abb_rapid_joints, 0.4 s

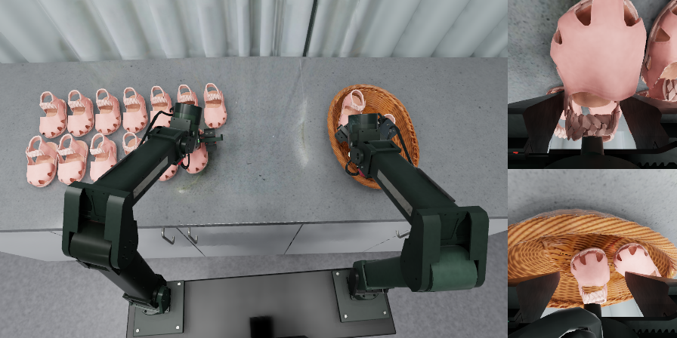R joints -1 86 49 -21 21 50, 355 -315 85, 48 -37 -80, 78 59 20, 82. L joints -16 102 66 -24 -9 -15, 418 158 69, 52 0 -86, -3 100 -1, 59. Camera -23 17 823, 41 -3 -91, -7 -100 0
T_ROB_R: MoveAbsJ [-1.3,86.4,49.4,-21.3,21.0,50.4], vmax, fine, tool0;
T_ROB_R: g_MoveTo 82.5;
T_ROB_L: MoveAbsJ [-16.3,102.4,65.9,-23.8,-9.4,-15.4], vmax, fine, tool0;
T_ROB_L: g_MoveTo 58.8;

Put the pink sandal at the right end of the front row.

T_ROB_R: MoveAbsJ [-2.6,86.3,43.5,-9.8,23.8,43.1], vmax, fine, tool0;
T_ROB_R: g_MoveTo 83.3;
T_ROB_L: MoveAbsJ [-15.9,104.0,66.3,-24.2,-10.5,-15.9], vmax, fine, tool0;
T_ROB_L: g_MoveTo 52.4;
